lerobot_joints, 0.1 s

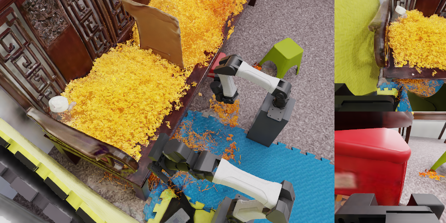R joints -4 176 61 80 62 29, 348 -475 103, 33 -91 -26, -94 -35 3, 20. L joints 1 72 71 -40 0 0, 337 316 569, 75 2 -66, 2 -100 0, 73. Camera 149 631 1592, 23 -45 -86, -89 -46 0
{"right_j1.pos": -3.9, "right_j2.pos": 175.7, "right_j3.pos": 61.4, "right_j4.pos": 80.3, "right_j5.pos": 62.3, "right_j6.pos": 28.7, "right_grip.pos": 27, "left_j1.pos": 0.6, "left_j2.pos": 71.7, "left_j3.pos": 70.6, "left_j4.pos": -40.3, "left_j5.pos": -0.5, "left_j6.pos": -0.2, "left_grip.pos": 99}

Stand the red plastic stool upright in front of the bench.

{"right_j1.pos": -7.7, "right_j2.pos": 174.4, "right_j3.pos": 60.2, "right_j4.pos": 61.4, "right_j5.pos": 68.0, "right_j6.pos": 39.0, "right_grip.pos": 0, "left_j1.pos": 0.6, "left_j2.pos": 71.7, "left_j3.pos": 70.6, "left_j4.pos": -40.3, "left_j5.pos": -0.5, "left_j6.pos": -0.2, "left_grip.pos": 99}
